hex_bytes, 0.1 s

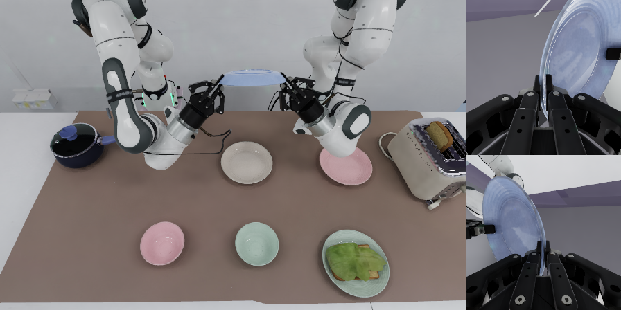R -27 505 637, 64 -63 44, -77 -58 27, 8. L 150 507 651, -69 -65 30, -71 55 -43, 8. Camera 886, 1 81 59, 100 -1 0

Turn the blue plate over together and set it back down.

7F98028027FC7558A0FFF7F67FA806800755764FEC
